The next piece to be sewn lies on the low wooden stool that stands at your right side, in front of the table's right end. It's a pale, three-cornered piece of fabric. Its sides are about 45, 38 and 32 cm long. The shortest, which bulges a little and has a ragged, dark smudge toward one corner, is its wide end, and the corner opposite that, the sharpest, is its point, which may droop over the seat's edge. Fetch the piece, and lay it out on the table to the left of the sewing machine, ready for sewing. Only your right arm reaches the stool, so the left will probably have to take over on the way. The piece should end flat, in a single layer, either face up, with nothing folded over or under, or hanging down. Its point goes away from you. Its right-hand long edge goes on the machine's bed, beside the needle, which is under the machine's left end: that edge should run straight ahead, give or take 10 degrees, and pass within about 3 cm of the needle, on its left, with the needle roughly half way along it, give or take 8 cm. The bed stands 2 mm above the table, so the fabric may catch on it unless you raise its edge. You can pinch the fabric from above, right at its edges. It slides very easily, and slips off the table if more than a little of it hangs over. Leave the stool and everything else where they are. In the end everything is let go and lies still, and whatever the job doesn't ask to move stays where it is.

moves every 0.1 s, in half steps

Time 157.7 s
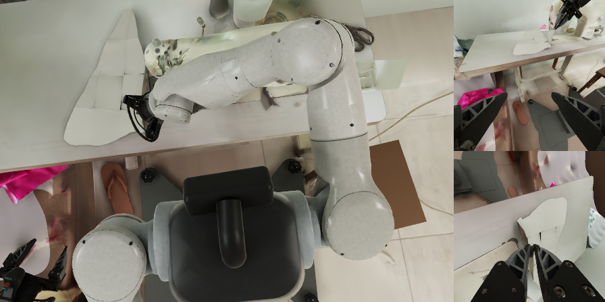C579 R439748326453588513413452511009e531644319 L382753238519558579597499477082e443689170

R520524494508492490493e492506500
R520524494508492490493e494506501
R512516492504496493493
R513518495504494493493
R517522496508494491493
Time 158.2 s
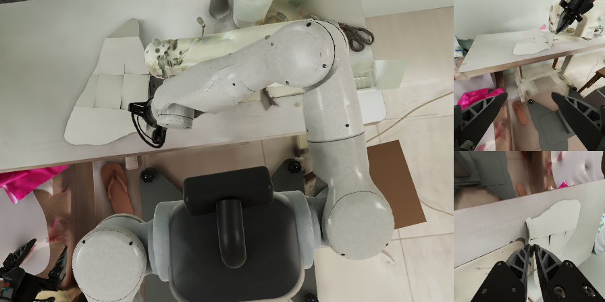C579 R442753325459590516409458503009e529645319 L382753238519558579597499477082e443689170

R521526496508494490493
R520524494508492490493
R521524496508492490493
R515516497506494493493
R515516499506496491493
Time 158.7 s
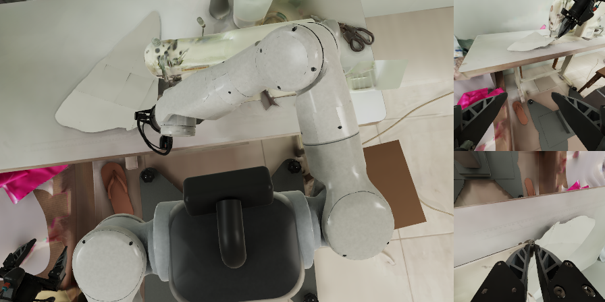C579 R446758324465592520406466496009e525645318 L382753238519558579597499477082e443689170

R516520499508496490493
R516522499510494492493e490512500
R516520499508496491493e495514503
R518520494504498491493
R513516497506496493493
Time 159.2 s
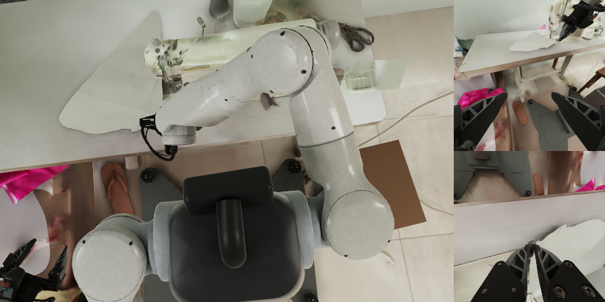C579 R450763324472592526404473490009e522647317 L382753238519558579597499477082e443689170

R511514498505496495493
R511514496505498495493
R511514496505498495493
R511512496503496495493e503516507
R511512498503498495493e507518508
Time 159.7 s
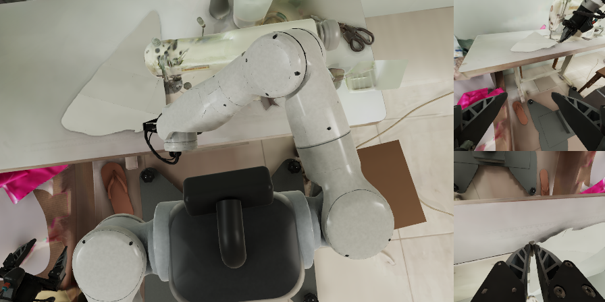C579 R452766324475592530403478486009e520649317 L382753238519558579597499477082e443689170

R509510498501500496493
R507508497503498497493
R506508499
R506508499503498497493
R506508499
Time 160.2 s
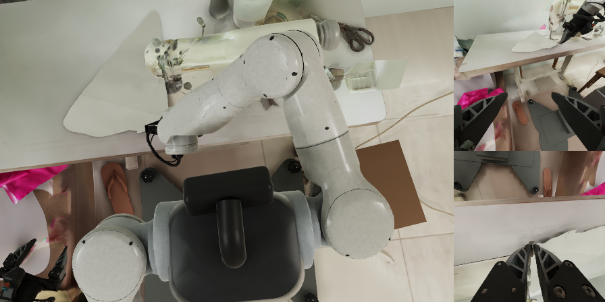C579 R454767324477592531403481485009e519650317 L382753238519558579597499477082e443689170

R506508499503500497493e507518508
R508508500e508520510
R505508497500500498493
R504506499
R506506499503498497493
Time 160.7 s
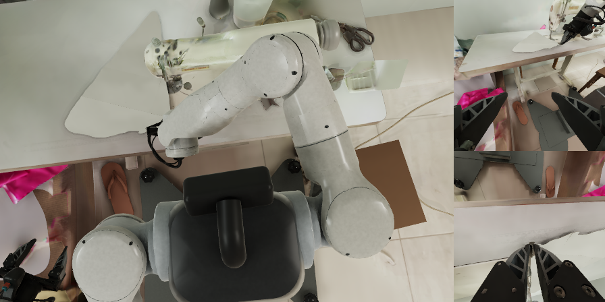C579 R455769324479592533403483484009e520653318 L382753238519558579597499477082e443689170

R506506499
R506506499503498497493e505516505
R506508501e507520508
R503506497
hold
